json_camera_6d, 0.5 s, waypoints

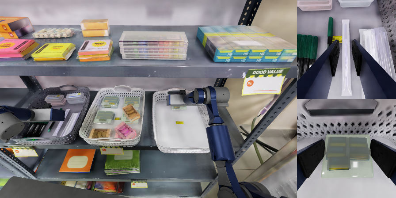R 162 19 758, 0 9 100, 100 1 0, 76. L -425 88 670, -2 18 98, 100 -3 3, 21. Base. Head 10 42. Camera 551, 0 -75 -67
{"right": {"position": [0.162, 0.019, 0.758], "rotation": [0.008, -0.995, 0.094, 1.000, 0.008, -0.003], "gripper": 0.076}, "left": {"position": [-0.425, 0.088, 0.670], "rotation": [-0.034, -0.984, 0.177, 0.999, -0.029, 0.029], "gripper": 0.021}, "base": [0.000, 0.000, 0.000], "head": [0.174, 0.731]}

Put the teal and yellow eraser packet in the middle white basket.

{"right": {"position": [0.096, -0.019, 0.691], "rotation": [-0.058, -0.991, -0.124, 0.996, -0.066, 0.060], "gripper": 0.035}, "left": {"position": [-0.425, 0.079, 0.662], "rotation": [-0.032, -0.983, 0.179, 0.999, -0.025, 0.042], "gripper": 0.022}, "base": [0.000, 0.000, 0.000], "head": [0.174, 0.728]}
